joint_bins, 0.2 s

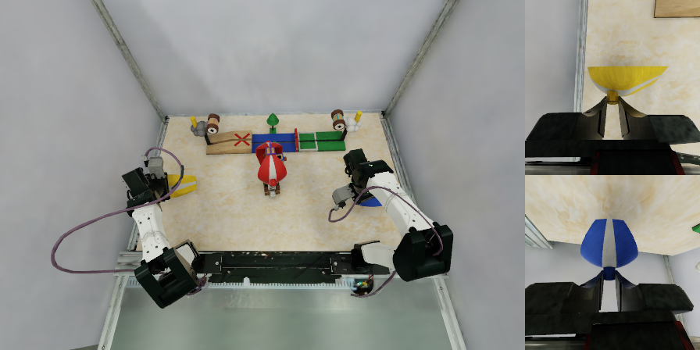R joints 11 71 55 -68 25 -98, 235 -368 153, 17 -39 -91, 95 31 4, 22. L joints 32 57 42 -32 16 22, 250 427 140, 71 12 -70, 9 -99 -8, 22. Camera -156 12 972, 49 4 -87, 1 -100 -4

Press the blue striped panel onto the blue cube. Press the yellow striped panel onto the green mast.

127 144 154 118 101 132 0 126 112 119 138 140 141 0
